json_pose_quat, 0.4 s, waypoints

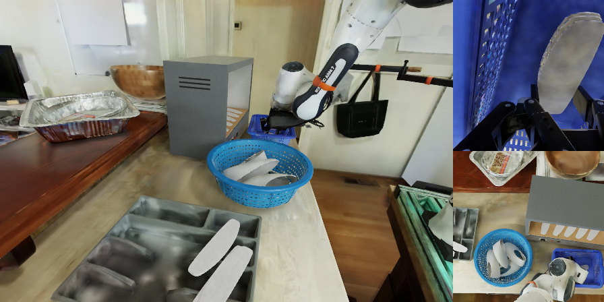R 578 -342 30, 19 -40 -90, 87 48 -3, 40. Camera 403 608 401, 35 -83 -44, -92 -40 4
{"arm": {"position": [0.578, -0.342, 0.030], "rotation": [0.186, 0.492, 0.841, -0.126], "gripper": 0.040}}

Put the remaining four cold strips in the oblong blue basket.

{"arm": {"position": [0.587, -0.343, 0.034], "rotation": [0.198, 0.493, 0.839, -0.120], "gripper": 0.028}}
